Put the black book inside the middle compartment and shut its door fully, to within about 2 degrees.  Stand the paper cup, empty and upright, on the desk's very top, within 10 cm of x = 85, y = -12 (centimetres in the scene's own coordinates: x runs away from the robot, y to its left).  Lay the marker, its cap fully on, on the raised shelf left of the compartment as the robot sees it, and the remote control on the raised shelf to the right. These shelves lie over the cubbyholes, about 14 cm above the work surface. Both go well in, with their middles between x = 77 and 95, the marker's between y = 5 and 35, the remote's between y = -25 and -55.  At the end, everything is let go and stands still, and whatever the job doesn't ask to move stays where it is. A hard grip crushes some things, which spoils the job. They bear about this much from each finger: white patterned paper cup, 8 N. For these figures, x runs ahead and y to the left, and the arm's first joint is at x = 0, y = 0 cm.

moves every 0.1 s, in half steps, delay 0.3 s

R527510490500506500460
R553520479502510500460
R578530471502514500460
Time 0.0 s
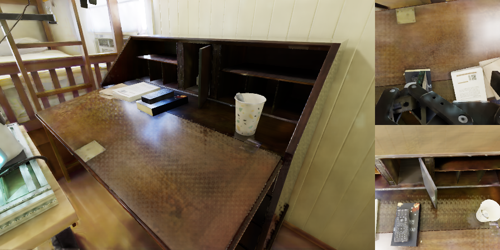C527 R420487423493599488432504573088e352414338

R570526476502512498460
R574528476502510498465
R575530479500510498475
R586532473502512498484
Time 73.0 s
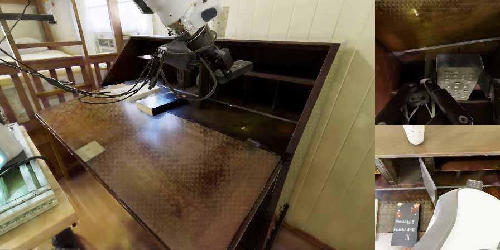C527 R528531393557571542441499581059e400421366

R550490507506494494490
R542490507506494496490
R534492506506494496490
R530492508508494498490
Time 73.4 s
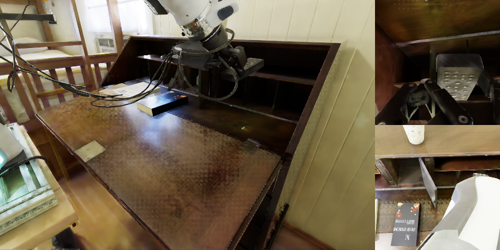C527 R537530393558569543440501580059e405424369

R526492506508494498490
R526490506508494498490
R524490505506494498490
R518492505506494498490
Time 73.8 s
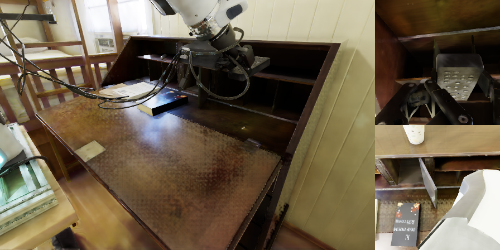C527 R541529393559568544439502579059e407426370

R512494507506494498490
R508496506506494500490
R504496506508496500490
R504494504508496500490
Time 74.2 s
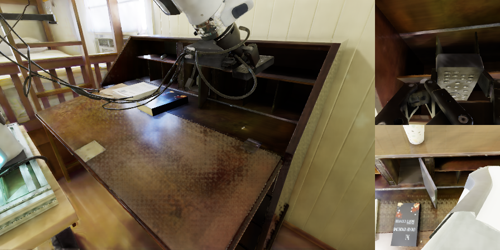C527 R544529393560567544439503579059e409427370

R504494504508496500490
R504494502506496500490
R502496502
hold
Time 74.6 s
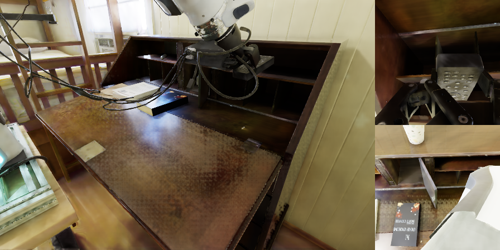C527 R544529394559567545438502578059e409427371

hold
hold
hold
hold
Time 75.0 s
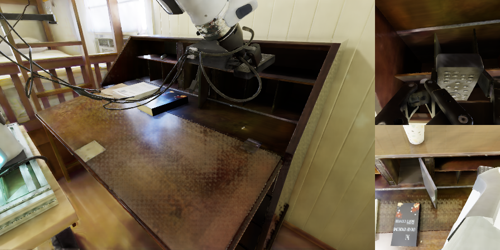C527 R545528394559566547437500578059e410427370

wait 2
R523500521
R546502539
R559506550
R571512558
R578516561
R577516555
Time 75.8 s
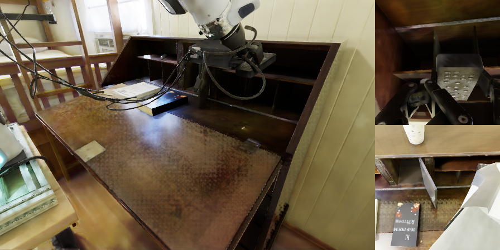C527 R548527396559565548436501577059e411429371

R581516555
R581514553
R579512551
R558508536
